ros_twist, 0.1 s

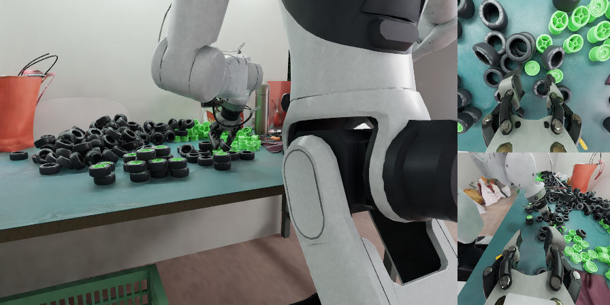R 322 -110 180, 0 100 -6, 100 0 0, 46. L 405 86 51, 51 4 -86, 7 -100 0, 42. Camera -503 471 248, 89 -40 -23, -41 -91 0

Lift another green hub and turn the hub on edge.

right_twist: {linear: {x: 0.000, y: -0.025, z: 0.018}, angular: {x: 0.21, y: -0.02, z: 0.03}}
right_gripper: {position: 0.045}
left_twist: {linear: {x: -0.004, y: 0.004, z: 0.004}, angular: {x: 0.00, y: 0.00, z: 0.00}}
left_gripper: {position: 0.042}
